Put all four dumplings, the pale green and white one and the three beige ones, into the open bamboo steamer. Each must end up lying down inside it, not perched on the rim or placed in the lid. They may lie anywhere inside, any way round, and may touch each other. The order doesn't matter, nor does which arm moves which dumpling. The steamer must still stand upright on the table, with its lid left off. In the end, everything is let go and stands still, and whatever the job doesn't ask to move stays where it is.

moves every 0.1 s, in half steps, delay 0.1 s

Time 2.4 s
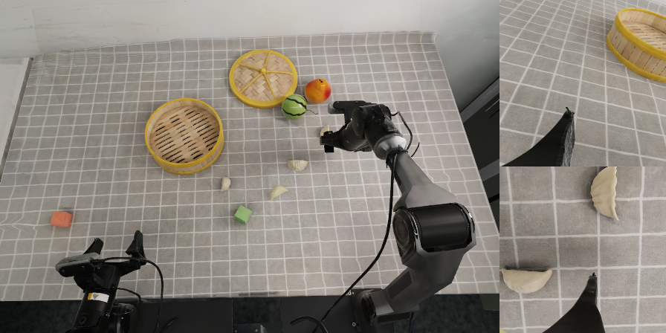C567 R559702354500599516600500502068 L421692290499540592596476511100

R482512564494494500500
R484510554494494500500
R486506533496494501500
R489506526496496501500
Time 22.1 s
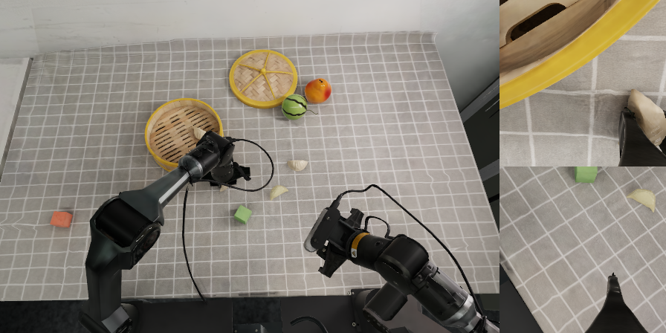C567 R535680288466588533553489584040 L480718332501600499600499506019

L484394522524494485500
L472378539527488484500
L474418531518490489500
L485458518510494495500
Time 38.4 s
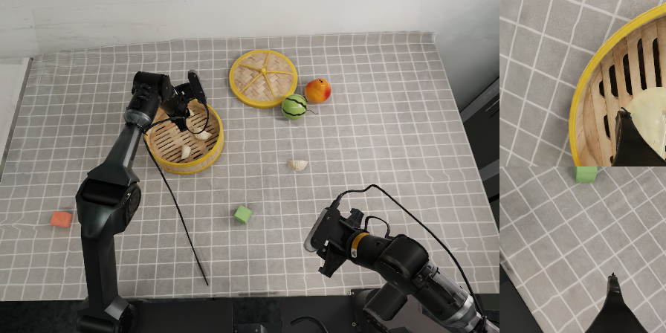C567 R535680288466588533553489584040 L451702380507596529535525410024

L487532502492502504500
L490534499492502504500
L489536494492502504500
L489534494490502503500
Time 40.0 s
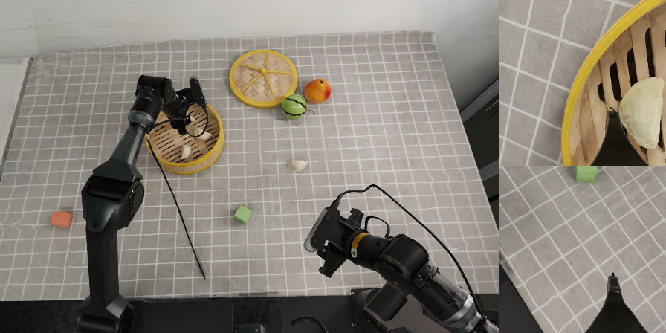C567 R535680288466588533553489584040 L450709380506597525534522408039

L499504496
hold
hold
hold
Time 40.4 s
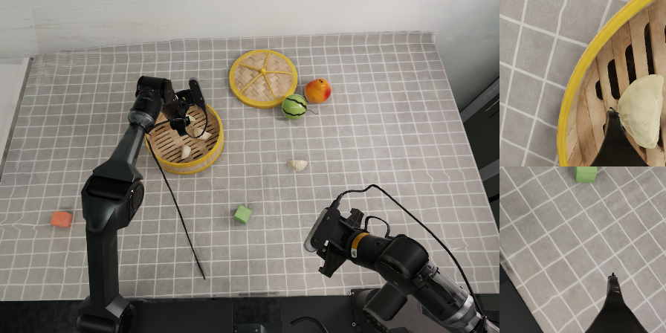C567 R535680288466588533553489584040 L449710380506597524534521408039

hold
L504462499505500498500
L506426500513502494500
L530416491514506490500
L555420483513508487500
L574436477509510486500
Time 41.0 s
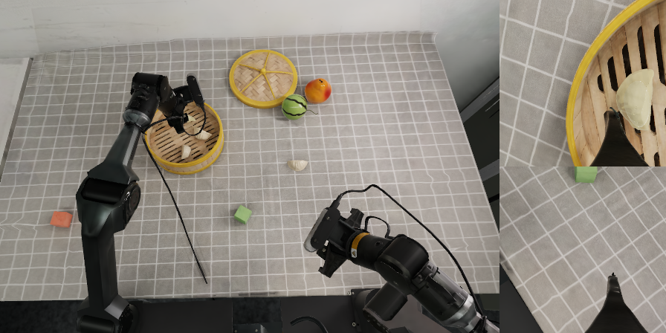C567 R535680288466588533553489584040 L451700379508596528532524409039

L590456472505514485500
L598466468503516484500
L596470467502516482500
L596474467502516482508
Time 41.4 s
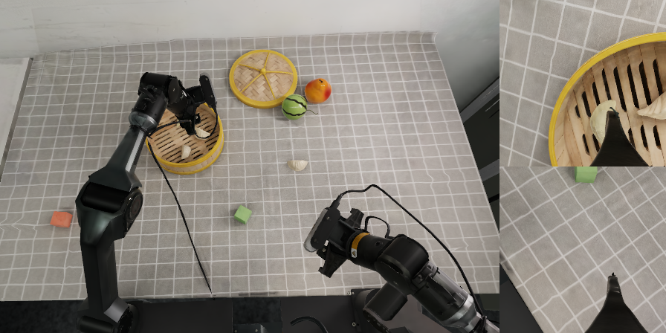C567 R535680288466588533553489584040 L464696373516595527527522406039

L597476470504516482508
L599478470503514484500
L600480469503514484508
L598480468502514482507
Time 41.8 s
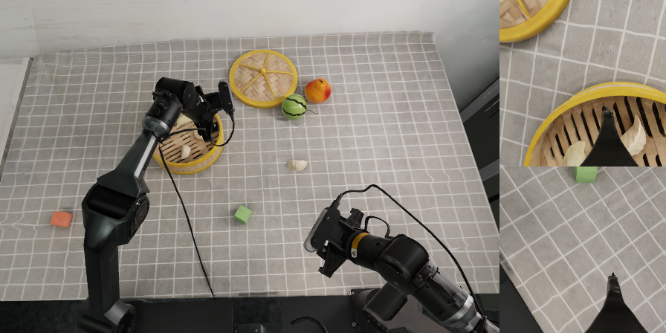C567 R535680288466588533553489584040 L478695368524594524519519404050

L598480468502514482500
L597480470502514482508
L598482468502514482508
L600484469502514482500
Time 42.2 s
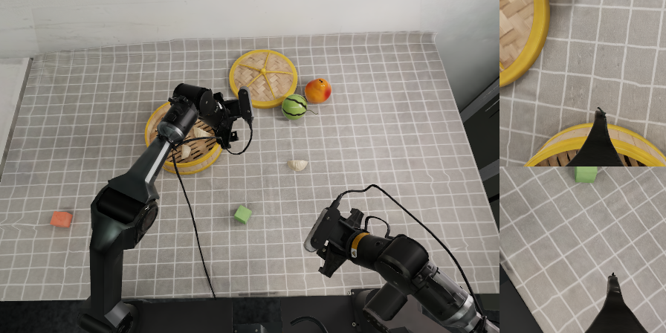C567 R535680288466588533553489584040 L492695362532593520513517402060

L601486471502514482508
L601488471502514482508
L599490470502514482500
L599492470500514481500
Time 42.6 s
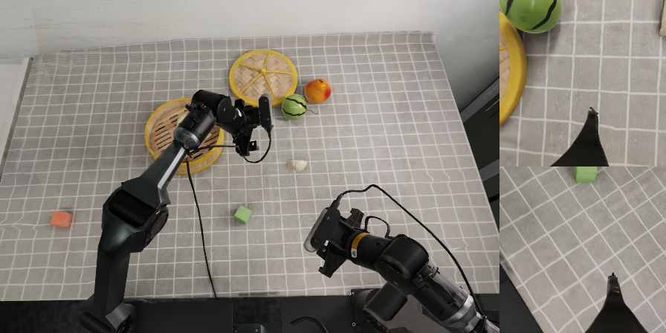C567 R535680288466588533553489584040 L506695356540590516506515401067

L599494470500514481500
L600496469500514481500
L596502467500512481500
L588506471500510483500
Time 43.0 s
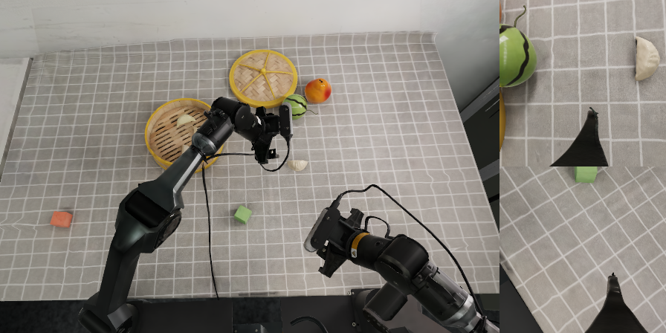C567 R535680288466588533553489584040 L521697350547587511499513401067

L577506478499508485500
L565502482499506485500
L546496488500504487500
L537498491499502489500
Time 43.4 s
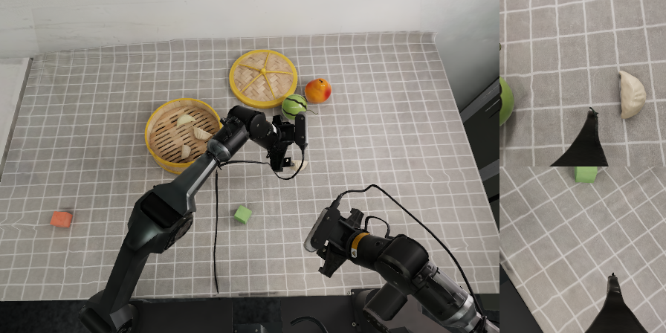C567 R535680288466588533553489584040 L528700347551586507496511401067

L531502496501502492500
L530504498501500492500
L528504497500500494500
L527502496501500492500
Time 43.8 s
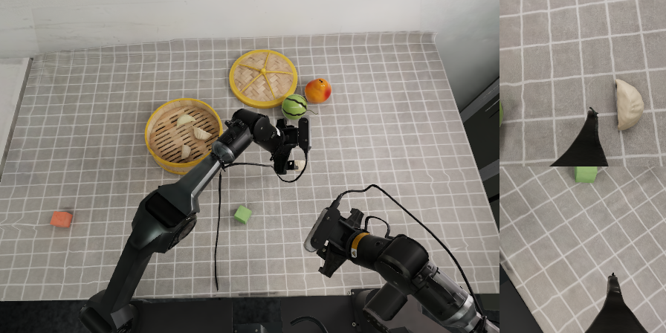C567 R535680288466588533553489584040 L530703346551586506495510401067

L527500496499500491500
L525500496498500493500
L523502495498502493500
L521496494500500494500
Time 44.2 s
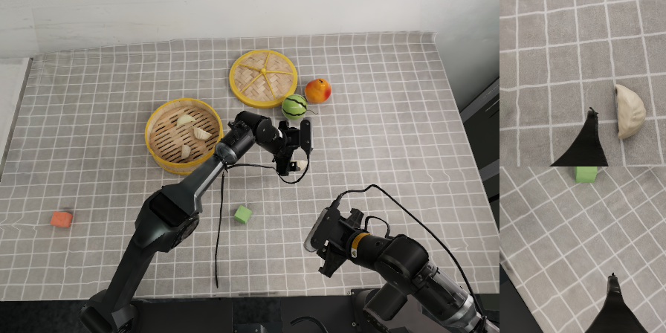C567 R535680288466588533553489584040 L532705346552585505495509401067

L519490494500500494500
L516488495500500494500
L516488497500500494500
L516488497502500494500
